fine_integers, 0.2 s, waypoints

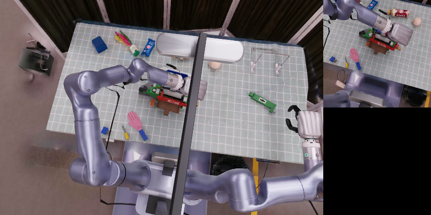R 325 -473 272, 41 56 -72, 83 9 54, 31, tips -29 94 113, -47 118 137, -41 79 80, -55 82 68, -71 77 58. L 365 -72 241, -7 3 -100, -14 -99 -2, 7, tips 7 103 113, 29 107 143, 33 77 94, 46 80 80, 63 78 73. Camera 20 15 1177, 28 4 -96, 14 -99 0
32480,-47323,27156,-17497,-23057,-11733,3062,-2856,9362,11251,-4729,11812,13694,-4146,7857,8020,-5507,8206,6802,-7060,7684,5790,36522,-7174,24060,-31076,2254,1151,670,699,10311,11265,2891,10709,14275,3262,7744,9423,4558,8027,7995,6257,7784,7281

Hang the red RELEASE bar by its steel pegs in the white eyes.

32475,-47333,27157,-17512,-23051,-11736,3646,-2852,9366,11240,-4725,11776,13683,-4140,7859,8010,-5507,8206,6802,-7060,7684,5790,36317,-7104,24046,-31022,2513,891,0,704,10308,11284,2889,10687,14264,3262,7744,9421,4558,8027,7995,6252,7783,7270
